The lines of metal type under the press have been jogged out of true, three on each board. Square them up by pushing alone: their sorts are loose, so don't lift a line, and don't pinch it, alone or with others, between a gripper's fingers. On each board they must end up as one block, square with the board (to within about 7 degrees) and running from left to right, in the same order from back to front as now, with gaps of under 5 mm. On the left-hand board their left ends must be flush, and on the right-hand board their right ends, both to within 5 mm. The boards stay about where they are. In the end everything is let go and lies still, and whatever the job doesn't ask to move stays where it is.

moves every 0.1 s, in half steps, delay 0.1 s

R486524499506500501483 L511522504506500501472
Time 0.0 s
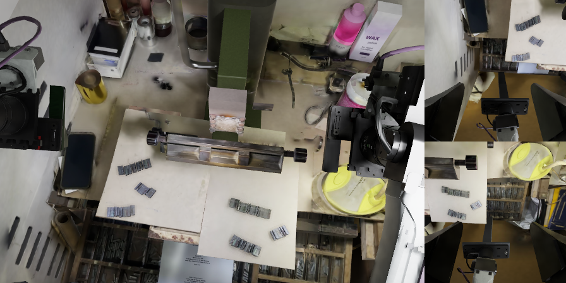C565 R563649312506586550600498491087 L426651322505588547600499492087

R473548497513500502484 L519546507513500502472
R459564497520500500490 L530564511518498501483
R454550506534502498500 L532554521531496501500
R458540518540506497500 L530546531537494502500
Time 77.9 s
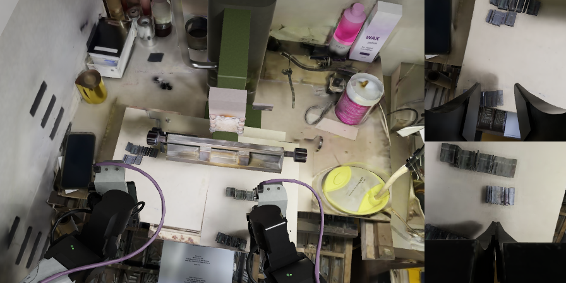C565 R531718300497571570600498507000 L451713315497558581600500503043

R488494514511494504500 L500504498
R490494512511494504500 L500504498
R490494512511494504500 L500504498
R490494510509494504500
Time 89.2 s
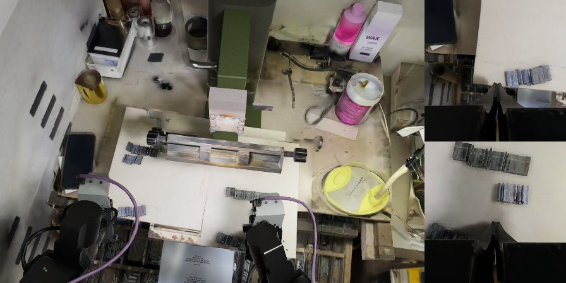C565 R527721299492562578600503509000 L443716307506562578600500493000

R509520482489498494500
R509520482489498494500
R509520484489498494500 L504480501500504500500
R509520484489498494500 L509460503500508500500
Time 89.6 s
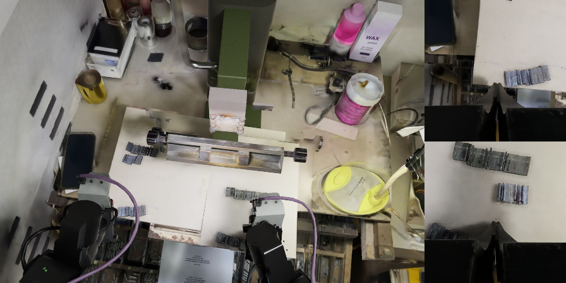C565 R527721299492562578600503509000 L444715307506562578600500492000

R509520484489498494500 L529450505500520500500
R509520482489498494500 L545454504500532500500
R509520482489498494500 L567480498496542503500
R509520484489498494500 L583500497494546503500
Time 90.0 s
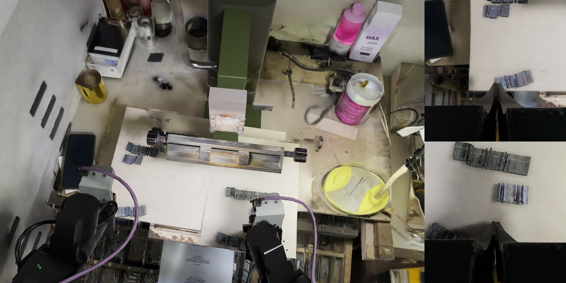C565 R527721299492562578600503509000 L449707309515560579598500482000

R509520484489498494500 L562510497494534503500
R509520482489498494500 L568500506502534498500
R509520482489498494500 L578486517507534495500
R509520484489498494500 L569480520511530492500
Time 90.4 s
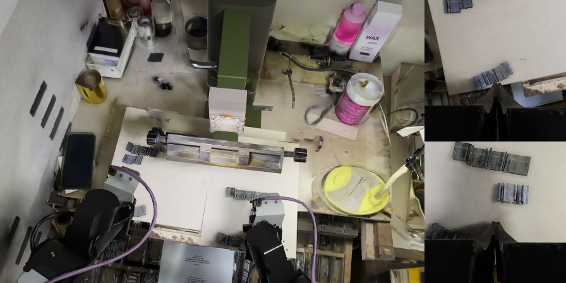C565 R527721299492562578600503509000 L457710307525567570593502464000

R509520484489498494500 L579478522511532492500
R509520484489498494500 L583484520511536492500
R509520482489498494500 L573480520511528492500
R509520482489498494500 L579478520512532490500
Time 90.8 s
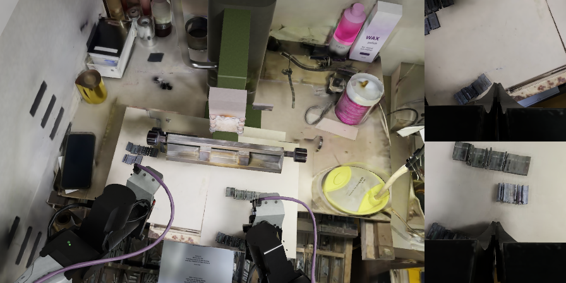C565 R527721299492562578600503509000 L469711307539568562584501446000

R509520484489498494500 L585478519510536490500
R509520484489498494500 L573480520510530490500
R509520484489498494500 L580480516508534490500
R509520484491498494500 L588482515508538490500
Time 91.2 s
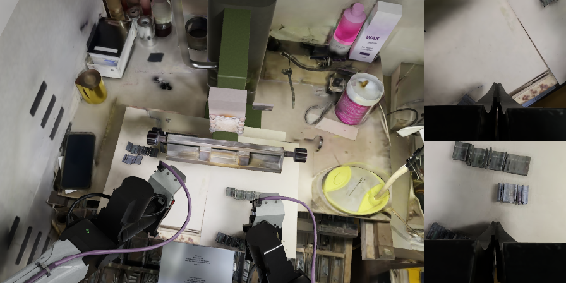C565 R527721299492562578600503509000 L478711309549567556575501434000

R509520482489498494500 L575484513508532490500
R509520484489498494500 L579486512508534490500
R509520484489498494500 L581486512508536490500
R509520484489498494500 L573486511506532491500
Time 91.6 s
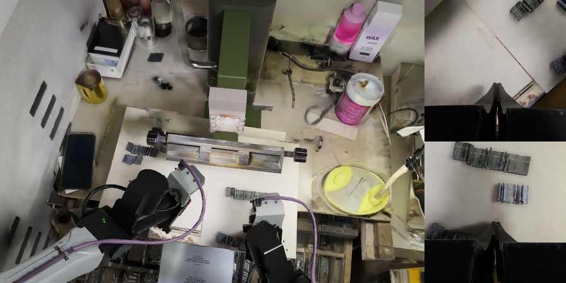C565 R527721299492562578600503509000 L489710309558567547563500422000

R509520484489498494500 L569494510506530491500
R509520484491498494500 L560502506506528491500
R509520484491498494500 L560508506505528493500
R509520484489498494500 L545504504505522493500
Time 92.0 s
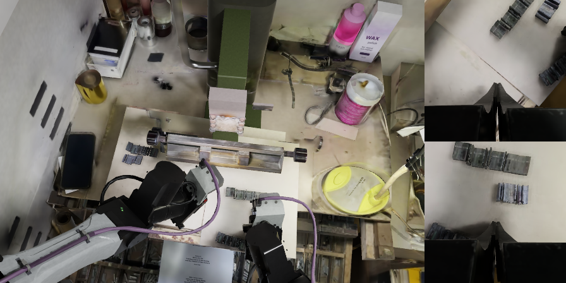C565 R527721299492562578600503509000 L497711310564566538551499414000

R509520484489498494500 L536502506506516491500
R509520484491498494500 L529506505506510491500
R509520484491498494500 L525514504505508493500
R509520484489498494500 L520516500503506493500
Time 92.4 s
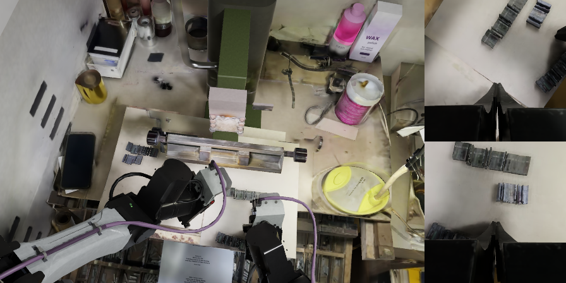C565 R527721299492562578600503509000 L501713311568565534545500411000

R509520484489498494500 L514516500503504495500
R509520484491498494500 L510518500503504495500
R509520484491498494500 L508524497
R509520484489498494500 L503528495
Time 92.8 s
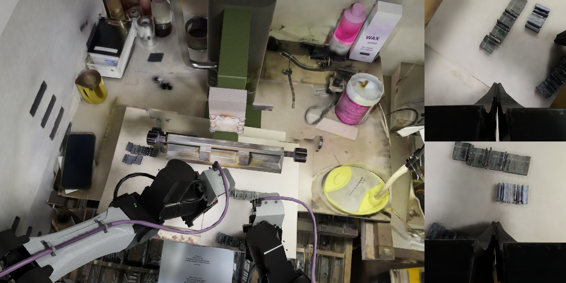C565 R527721299492562578600503509000 L503714311569564534544500410000

R509520484489498494500 L501526494
R509520484491498494500 L498524490
R509520484491498494500 L498522490
R509520484489498494500 L496522489
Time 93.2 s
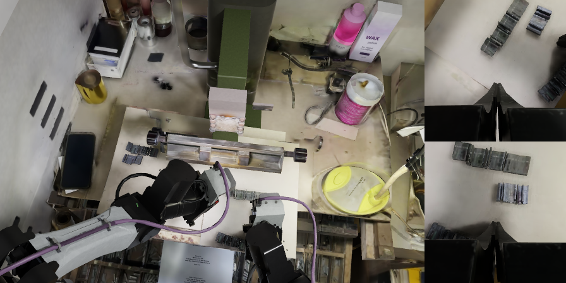C565 R527721299492562578600503509000 L504714312570563535544501410000

R509520484489498494500 L496522489
R509520484491498494500 L496524489
R509520484491498494500 L496520491
R509520484491498494500 L501508496
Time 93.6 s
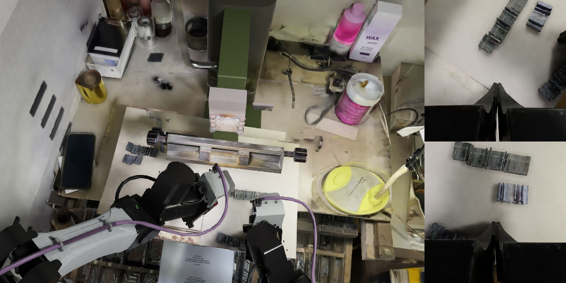C565 R527721299492562578600503509000 L503716311570563534544501410000

R509520484491498494500 L502500498
R509520484491498494500
R509520484489498494500
R509520484491498494500
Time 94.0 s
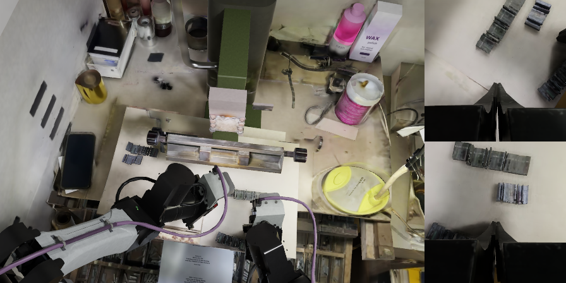C565 R527721299492562578600503509000 L504717311570563534543500410000

R509520484491498494500
R509520484489498494500 L504510501
R509520484489498494500 L509518503
R509520484491498494500 L509524503
R509520484491498494500 L505524503
R509520484491498494500 L503516504
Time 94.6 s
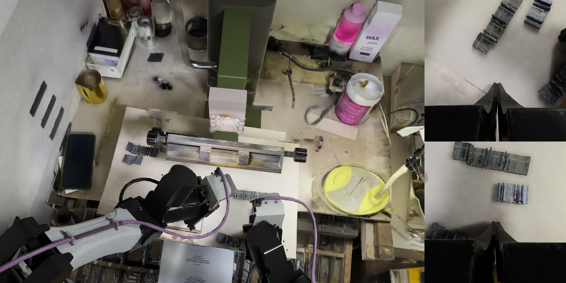C565 R527721299492562578600503509000 L505720310570564532542500409000

R509520484491498494500 L503512506
R509520484491498494500 L503510506
R509520484491498494500 L501512504
R509520484491498494500 L496516501
